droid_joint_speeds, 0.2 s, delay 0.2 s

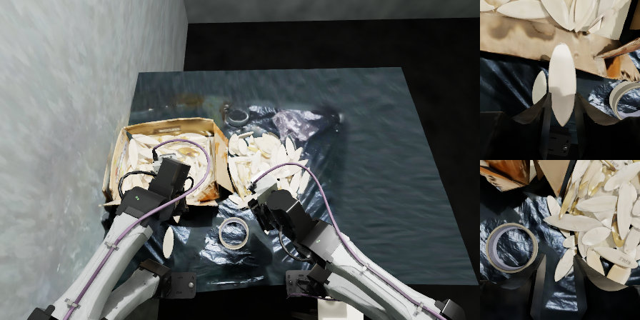R joints 45 45 31 -23 6 4, 192 -57 140, 63 49 -61, 62 -79 0, 32. L joints -24 59 52 -60 -17 -29, 199 180 156, 47 12 -87, 16 -99 -4, 26. Camera -48 -10 918, 45 1 -89, -1 -100 -1

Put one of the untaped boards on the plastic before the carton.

[0.00, 0.00, 0.00, 0.00, 0.00, 0.00, 0.63, -0.24, -0.36, -0.46, 0.01, 0.06, -0.07, 1.00]
